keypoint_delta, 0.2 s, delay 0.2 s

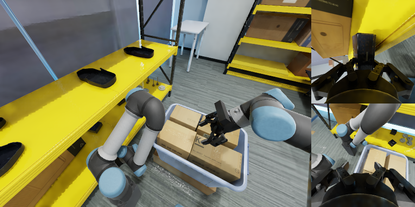R 216 480 285, -56 82 9, 16 0 99, 85. L -371 993 273, -81 45 -37, 41 89 18, 53. Camera 487, 1 71 70, 100 -1 0

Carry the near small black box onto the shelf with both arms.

R500500500501500508499500492 L507491505485466494517538508
